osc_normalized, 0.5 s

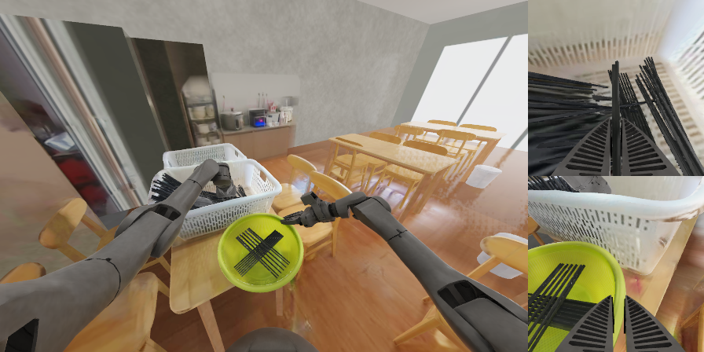R 583 -59 106, 35 72 -60, 85 -52 -13, 16. L 776 255 95, 56 13 -81, 23 -97 0, 14. Base. Camera 48 26 672, 86 2 -51, 1 -100 -1

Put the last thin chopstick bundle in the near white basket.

[0.000, -0.005, -0.005, -0.004, 0.000, -0.001, 0.27, -0.014, -0.003, -0.023, -0.005, 0.016, -0.001, 0.50, 0.000, 0.000, 0.000]
